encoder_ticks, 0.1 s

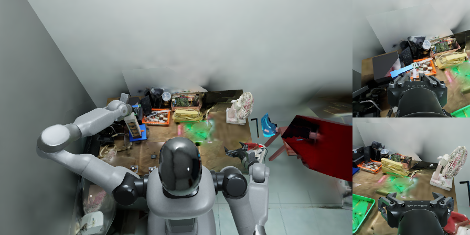R joints -120 74 72 135 20 -33 -38, 302 -347 242, 79 21 -57, 25 -97 0, 102. L joints 106 38 -52 -110 -129 26 -17, 552 243 338, 53 -19 -83, -33 -95 0, 25. Camera -193 9 1502, 49 -1 -87, -6 -100 -2
685,2885,2868,3583,2273,1673,1613,102,3249,2483,1459,797,577,2340,1859,25

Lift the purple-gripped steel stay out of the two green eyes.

685,2885,2868,3583,2273,1673,1613,102,3250,2480,1458,798,577,2340,1859,0
